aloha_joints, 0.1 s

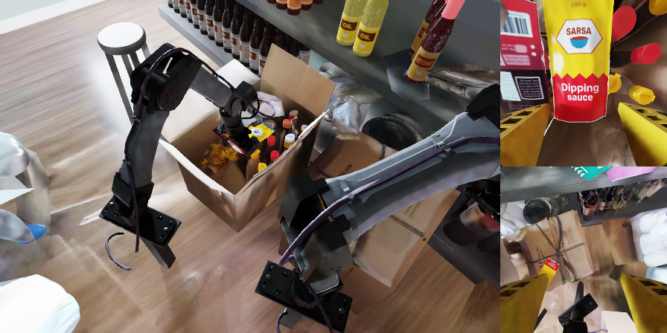R joints -46 76 97 -82 -5 -9, 202 -421 652, 40 -28 -87, -58 -81 0, 93. L joints -14 125 70 -23 2 6, 399 125 283, 20 -8 -98, -35 -94 0, 89. Camera -202 -189 1094, 53 24 -82, 42 -91 0
[-0.243, 2.175, 1.226, -0.402, 0.027, 0.107, 0.96, -0.808, 1.324, 1.686, -1.434, -0.092, -0.163, 1.00]

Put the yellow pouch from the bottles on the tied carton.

[-0.238, 2.204, 1.218, -0.363, 0.028, 0.115, 0.95, -0.808, 1.324, 1.686, -1.434, -0.092, -0.163, 1.00]
